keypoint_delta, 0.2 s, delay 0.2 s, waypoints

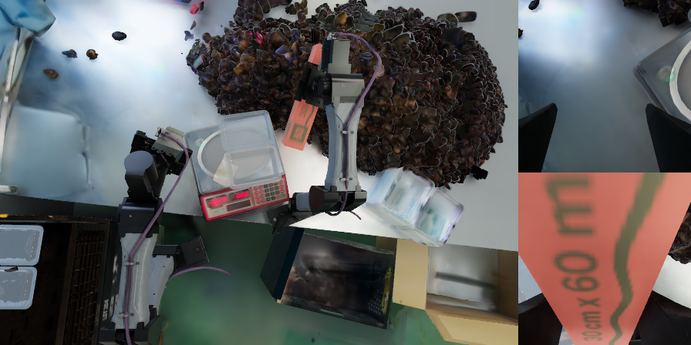R 210 779 380, -2 88 47, 97 14 -22, 60. L -197 795 236, 8 45 89, 91 34 -25, 87. Camera 1070, 8 98 20, 100 -9 0

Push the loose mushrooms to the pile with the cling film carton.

R448499517511490501428492516 L520516490515481504528460516
